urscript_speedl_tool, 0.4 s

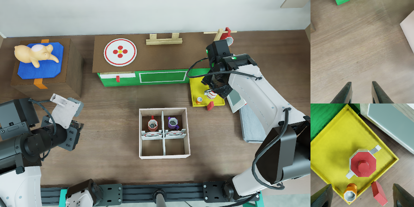R 242 661 317, 21 95 23, 74 0 -67, 58. L -238 561 138, 18 87 46, 93 0 -37, 19. Camera 791, 0 94 35, 100 0 0

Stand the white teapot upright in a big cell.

speedl(in_tool([-0.002, 0.002, 0.061, 0.02, 0.01, 0.01]), a=5) # right
rq_move(96) # right
speedl(in_tool([0.000, 0.000, 0.000, 0.00, 0.00, 0.00]), a=5) # left
rq_move(200) # left
